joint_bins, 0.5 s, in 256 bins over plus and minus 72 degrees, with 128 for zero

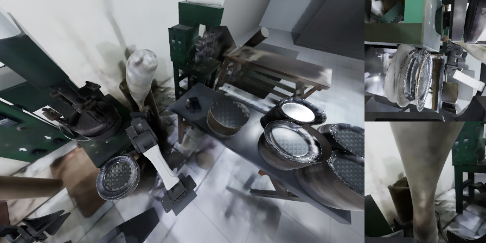R joints 1 142 72 71 28 8, 599 -259 31, 89 -45 3, -44 -88 -16, 74. L joints 51 131 74 -79 64 51, 250 284 38, 50 -81 -31, 14 -27 95, 51. Camera -8 -210 674, 46 -34 -82, -59 -80 0

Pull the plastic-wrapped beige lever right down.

128 128 128 128 128 128 255 128 128 128 128 128 128 173
